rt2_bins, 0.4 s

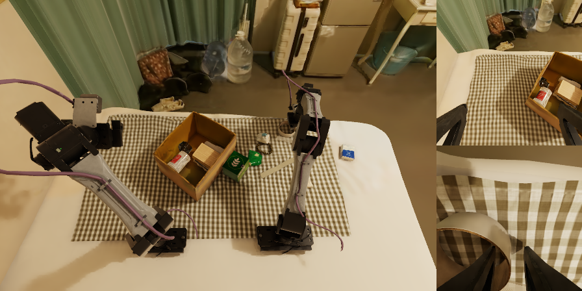R 505 -370 31, 9 -3 -100, -1 -100 3, 28. L 208 319 441, 81 3 -59, 0 -100 -6, 90. Camera -195 -4 935, 56 1 -83, -1 -100 -2

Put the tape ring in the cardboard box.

0 128 128 128 128 129 129 204 128 128 128 128 128 128 0
